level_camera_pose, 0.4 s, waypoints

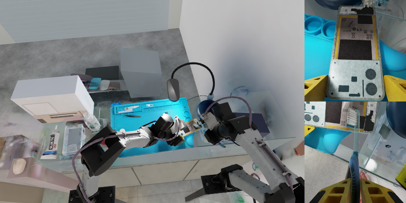R 254 795 310, -14 96 23, 85 0 53, 10. L 114 876 362, 68 67 31, 43 -2 -90, 69. Camera 909, -2 84 54, 100 2 0
R563699327486596523585500553010 L529719340568567531543498410069

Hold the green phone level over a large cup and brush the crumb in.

R564700327493596527584491553000 L529717341569565532543499410056
